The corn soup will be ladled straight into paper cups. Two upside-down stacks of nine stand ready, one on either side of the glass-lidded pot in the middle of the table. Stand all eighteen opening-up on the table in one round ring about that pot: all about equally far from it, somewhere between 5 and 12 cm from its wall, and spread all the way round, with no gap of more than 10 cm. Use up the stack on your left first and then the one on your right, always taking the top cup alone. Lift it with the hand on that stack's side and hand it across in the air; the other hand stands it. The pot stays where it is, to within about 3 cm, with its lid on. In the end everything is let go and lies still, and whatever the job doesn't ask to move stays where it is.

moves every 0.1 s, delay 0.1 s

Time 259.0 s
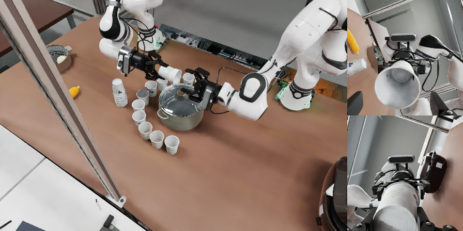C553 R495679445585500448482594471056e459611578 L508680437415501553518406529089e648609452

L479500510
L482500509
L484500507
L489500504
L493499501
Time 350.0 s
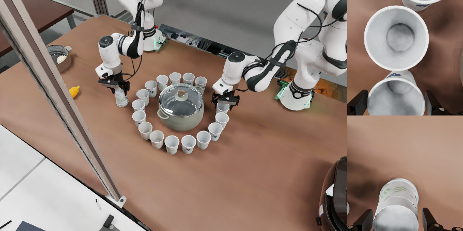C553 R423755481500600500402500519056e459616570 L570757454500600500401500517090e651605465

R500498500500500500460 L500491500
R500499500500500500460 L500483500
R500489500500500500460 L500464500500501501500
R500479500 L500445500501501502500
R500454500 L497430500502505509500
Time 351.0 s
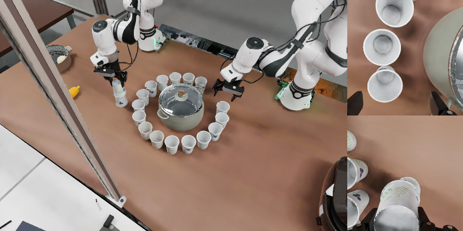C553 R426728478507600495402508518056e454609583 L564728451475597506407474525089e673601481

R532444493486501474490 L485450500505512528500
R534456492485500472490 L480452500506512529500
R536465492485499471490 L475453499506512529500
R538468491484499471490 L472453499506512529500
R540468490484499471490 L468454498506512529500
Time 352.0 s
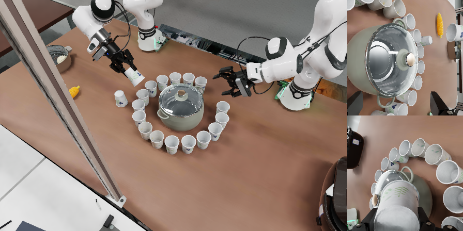C553 R455697464570556455436577498056e449605593 L549697443423556531455418536089e686601472

R541476485484498471490 L443465485505511531500
R540480482484498472490 L440468482504511531500
R543483479485498473490 L438471481504510530500
R546484476485498473490 L437473480503509530500
R554484473489498480490 L436476480502508527500
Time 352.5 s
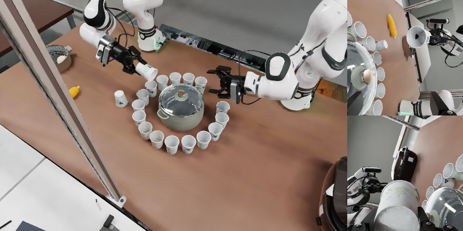C553 R472685457584514447470592477056e451607587 L535687440414523546491405532089e671602465

R559484471493498486490 L436478480502506525500
R557484471497497493490 L439480482501504520500
R553481472499497496490 L443481485500503516500
R541487476 L453483490499501512500
R531493480 L461483494499500510500
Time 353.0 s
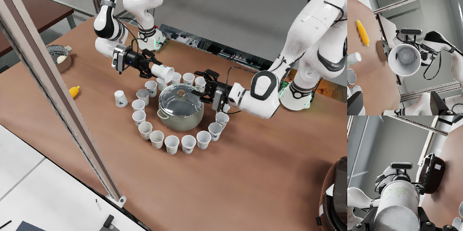C553 R491679448585499447482593468056e456610580 L518683435415506553510405528089e652606459

R519499486503499500490 L471484498499500508500
R511502490503499500490 L479485499499499508500
R506503492503499500490 L484485499500499507500
R505503493503499500490 L486486498500499507500
R505503493503499500490 L486486498500499507500
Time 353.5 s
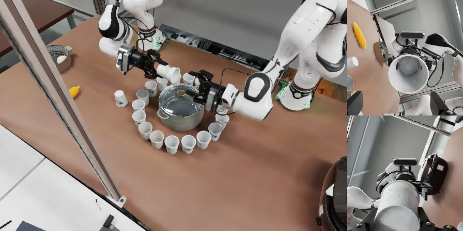C553 R494678446585499447481593468056e458610579 L515683435415506553512405529089e647608458

R506503493503499500490 L486486498500499507500
R506503494503499500490 L488490499499499506500
R505503495 L492495499499500504500
R503502497 L496499499
hold
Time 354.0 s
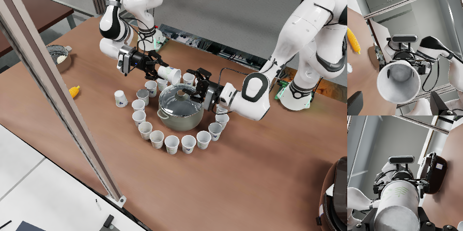C553 R496679444585500448482594470056e459611578 L511680435415501553517406529089e646608458

hold
R498498502 L502499499
R498498502 L502498500
R498498502 L502498500
R499498502 L502499501
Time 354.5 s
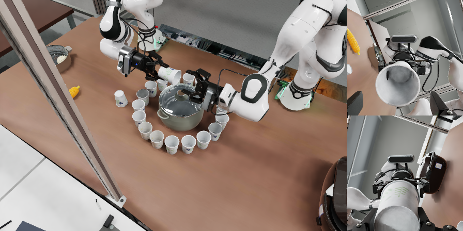C553 R495680444585501448481594471056e459611578 L511680434415501553518406529089e645609458

R500498502 L501499501
R501498503 L501499501
R501498503 L501499501
R501498503 L501499501
R500498503 L501499501
R500498502 L501499501
R500498502 L501499501
R500498502 L501499501
R500499502 L502499501
R500500502 L502499500
R500500502 L502499500
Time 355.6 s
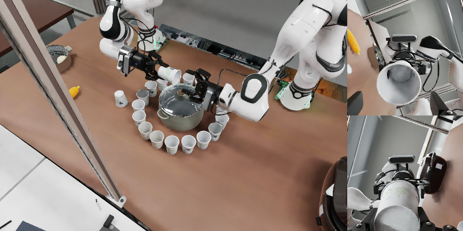C553 R495679444585500448481594470056e459611578 L511680434415501553518406529089e645609458

R500501502 L502499500
R500501502
R500501502
R500501502 L495500504
R500500502 L488501507
L482501509
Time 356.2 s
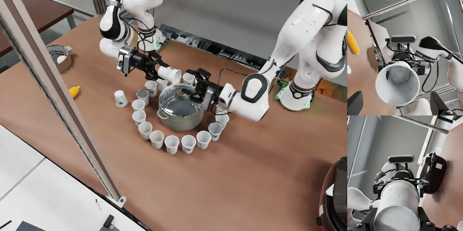C553 R495679444585500448482594471056e459611578 L511679435415500553518406529089e645609458

L477501508
L475501506
L473503506
L474505504
L475507504
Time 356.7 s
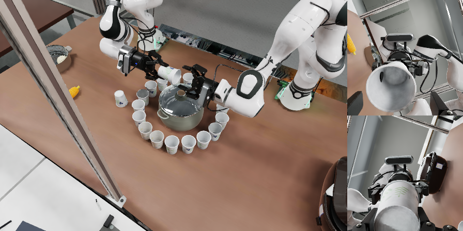C553 R495679444585500447482594471056e459611578 L506677440415500553519406529089e644609459

L478509501
L482510499
L485510497
L486509496
L486508496
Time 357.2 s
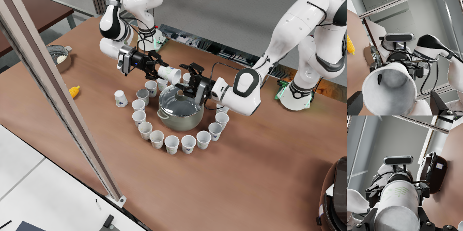C553 R495679444585500447482594471056e459611578 L504678441415500553519406529089e643609459

L486508496
L488507497
L491506498
L495503498
L499500497
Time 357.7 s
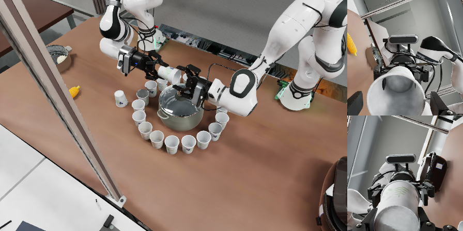C553 R495679444585500447482594471056e459611578 L500680440415501553517406529089e640611459

L502498498
L503497499
L503498501
L503498502
L503498502
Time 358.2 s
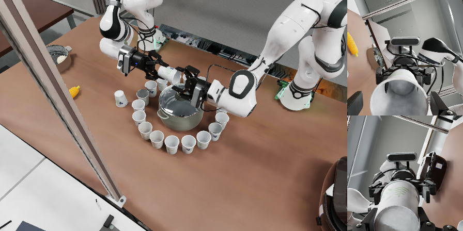C553 R495679445585500448482594471056e459611578 L500680439415501552517406529089e639611459

L503498502500500500460
L503498502500500500460
L503498502500500500460
R502498500 L503499502500500500460
R502499500 L503499502500500500460
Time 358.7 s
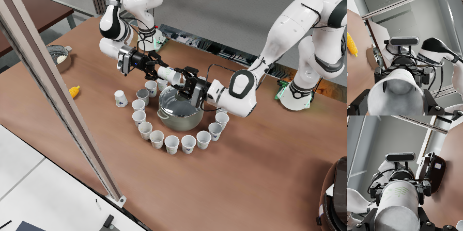C553 R495679444585501447481594471056e459611578 L500680439415501553517406529072e639611459

R502499500 L503499502500500500460
R502499500 L503499502
L503499502
L502499501
L502499501
hold
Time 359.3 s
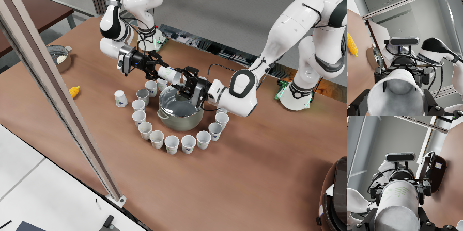C553 R496679445585501448481594471056e459611578 L501680440415501552517406529072e640611459

hold
hold
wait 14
R499499499500500499534
R498499499500500499534
R490500504500500499534 L508500496
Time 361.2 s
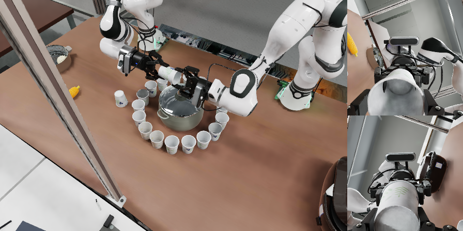C553 R496679445585500448482594470065e458611579 L501679440415500553518406529072e641610459

R481502509501500500525 L515502489
R464506521504500505511 L534509492500497495490
R450508532507500510500 L552516497499495490490
R447509539513499518500 L558520508499491482490
R449504540517500523500 L559520516499487475490
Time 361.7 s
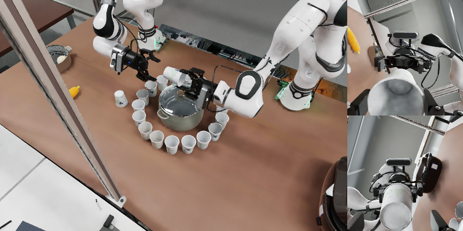C553 R482682449585508448475593472090e455609582 L510683438414505551511405529072e648608460

R455503537520501527500 L554517522499485471490
R460502534520502529500 L551515527499484470490
R461506532520502530500 L548516527499484470490
R461511528519502530500 L545519525499484470490
R461515524519503530500 L543522522499484470490
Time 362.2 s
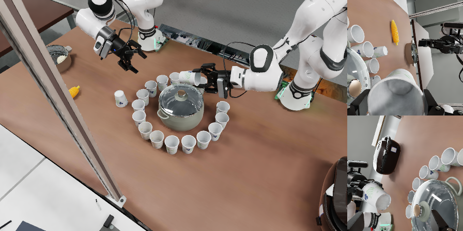C553 R464685462575550457442581493090e448604596 L527690447415539534469409528072e670601469

R461518520519503531500 L540523520499484470490
R461519516518503532500 L538523520498483471490
R460518514517503532500 L534520517498485474490
R471510506511503523500 L526514512498487481490
R471511505511503523500 L526515511499487481490
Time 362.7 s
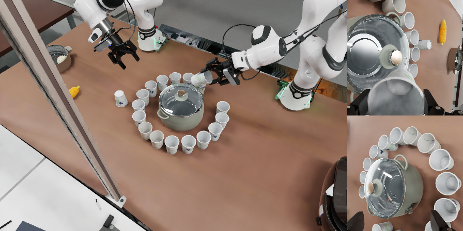C553 R451694471551582473417555509090e447603600 L540699457431569520434428521072e682600476

R466516506512503526500 L529518511498485478490
R461523508515503530500 L533521513498483474490
R461526506516503532500 L535523517498482472490
R460536505516502532500 L537525518498482471490
R458544504516502532500 L535525516498482471490
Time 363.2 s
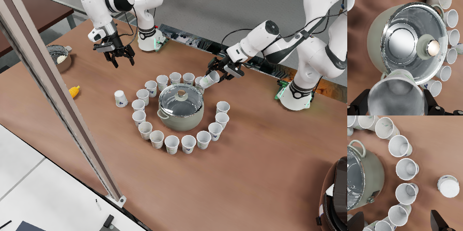C553 R439703478522597490404523517090e449604597 L552708464455589509411455509072e685601485

R458559503511502524500 L531525515498482472490
R458571502507502517500 L525523515498483473490
R464576498502502511500 L517523516499484476490
R467578499499501508500 L511526516500486478490
R477568497498500505500 L503530515501489483490
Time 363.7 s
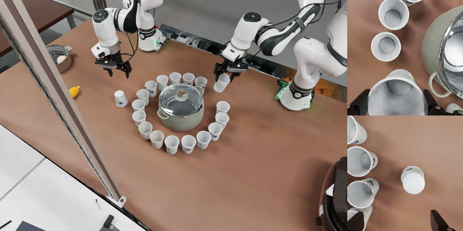C553 R427729483503600503402502520090e454608585 L568719470489599499401489490072e681602492

R486557495497500503500 L498535515502492486490
R492540492497500502500 L491531512503495492490
R496528489496500502500 L487526510504497495490
R499514488496500502500 L483515507504498499490
R500504488496499501500 L481506505503499501490
